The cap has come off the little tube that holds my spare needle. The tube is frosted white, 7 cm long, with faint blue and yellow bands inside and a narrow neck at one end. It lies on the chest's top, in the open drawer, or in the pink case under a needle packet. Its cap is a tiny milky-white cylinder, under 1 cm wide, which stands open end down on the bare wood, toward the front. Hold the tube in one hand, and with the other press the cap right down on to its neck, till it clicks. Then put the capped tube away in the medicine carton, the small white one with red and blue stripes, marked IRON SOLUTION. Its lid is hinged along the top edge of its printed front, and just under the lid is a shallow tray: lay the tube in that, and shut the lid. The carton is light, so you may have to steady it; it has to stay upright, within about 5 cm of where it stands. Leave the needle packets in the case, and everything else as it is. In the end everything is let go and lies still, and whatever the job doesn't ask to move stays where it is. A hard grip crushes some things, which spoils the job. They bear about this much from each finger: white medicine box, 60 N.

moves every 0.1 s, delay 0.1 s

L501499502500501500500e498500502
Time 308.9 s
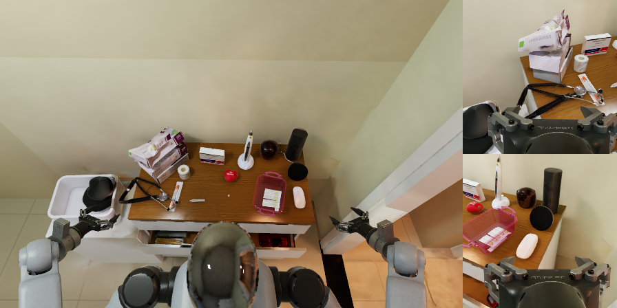C555 R613748355471560575593499537102e610712214 L378747355527559576594503465101e385715214

L502497508501504501500e492499507
L505493517503508503500e483498515
L508489525504511505500e476497523
L512487531505514506500e471496531
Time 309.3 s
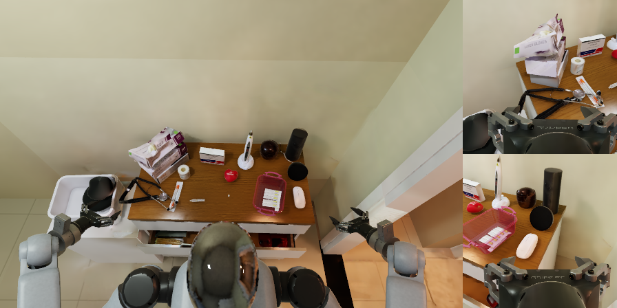C555 R613748355471560575593499537102e610712214 L380745360531558576590507457101e380714218

L516484537506518507500e467493539
L520483541506521509500e464490548
L524482543507522510500e465488555
L530481544507524511500e468485561
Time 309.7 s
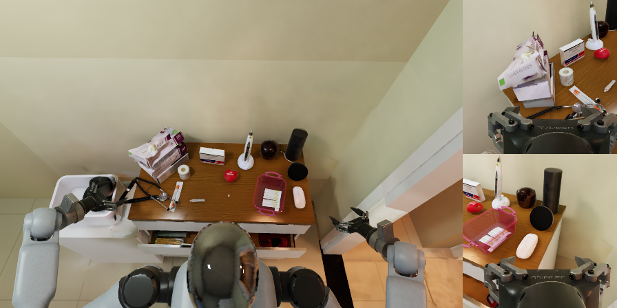C555 R613748355471560575593499537102e610712214 L389738376546555570572522435101e367711236

L535482543506526512500e471481568
L539482543506528513500e477478573
L540484541507528515500e484475575
L542485538507528516500e492473575
